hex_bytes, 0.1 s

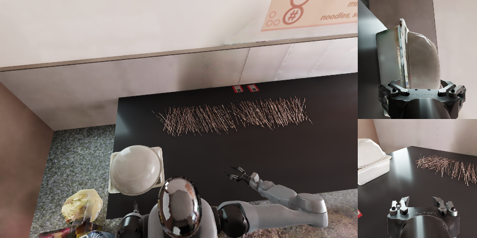R 322 1348 482, -62 49 61, 72 4 69, 60. L -331 1385 273, -19 -1 98, 11 -99 1, 101. Camera 1543, -2 82 57, 100 3 0

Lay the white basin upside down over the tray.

80080080080080080065E7F98017FC800800800000
